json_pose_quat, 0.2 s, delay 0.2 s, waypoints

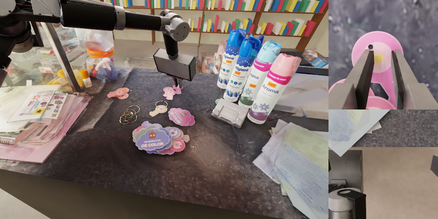R 246 -490 346, 28 -1 -96, 0 -100 1, 82. L 738 45 17, 32 -14 -94, -40 -92 0, 14. Base. Head 9 41. Camera 140 13 394, 74 12 -66, 16 -99 0
{"right": {"position": [0.246, -0.490, 0.346], "rotation": [0.003, 0.990, 0.002, 0.141], "gripper": 0.082}, "left": {"position": [0.738, 0.045, 0.017], "rotation": [0.036, 0.963, -0.200, 0.175], "gripper": 0.014}, "base": [0.000, 0.000, 0.000], "head": [0.159, 0.721]}

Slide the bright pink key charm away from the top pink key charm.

{"right": {"position": [0.246, -0.489, 0.346], "rotation": [0.004, 0.990, 0.003, 0.140]}, "left": {"position": [0.787, 0.053, 0.017], "rotation": [0.033, 0.963, -0.203, 0.177], "gripper": 0.012}, "head": [0.158, 0.716]}
